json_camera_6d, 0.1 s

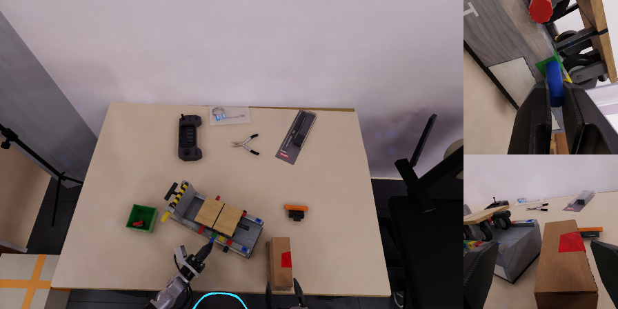R 149 382 869, -12 -88 45, 98 -4 18, 78. L -75 312 1010, 62 -65 44, 30 -33 -90, 12. Camera 1099, -1 -48 -88
{"right": {"position": [0.149, 0.382, 0.869], "rotation": [0.142, -0.468, -0.872, 0.983, -0.039, 0.181], "gripper": 0.078}, "left": {"position": [-0.075, 0.312, 1.010], "rotation": [-0.727, -0.687, 0.004, 0.303, -0.325, -0.896], "gripper": 0.012}}

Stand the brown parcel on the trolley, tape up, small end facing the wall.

{"right": {"position": [0.157, 0.421, 0.872], "rotation": [0.152, -0.440, -0.885, 0.988, 0.066, 0.137], "gripper": 0.078}, "left": {"position": [-0.075, 0.312, 1.010], "rotation": [-0.726, -0.688, 0.003, 0.304, -0.325, -0.895], "gripper": 0.000}}
